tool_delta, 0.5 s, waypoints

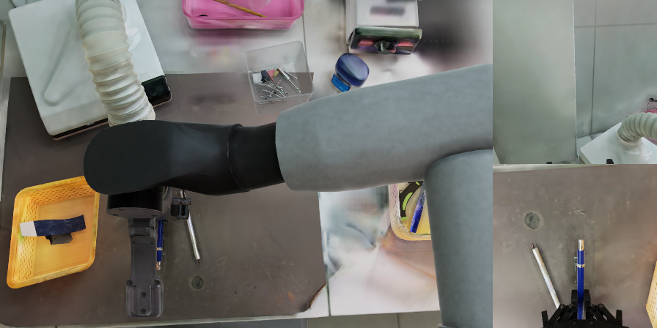R -80 827 144, 0 100 0, -100 0 1, 8. L -366 617 291, 19 29 94, 98 0 -20, 71. Camera 856, 6 96 26, 100 -6 0

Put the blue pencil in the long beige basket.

R496481471500500500492
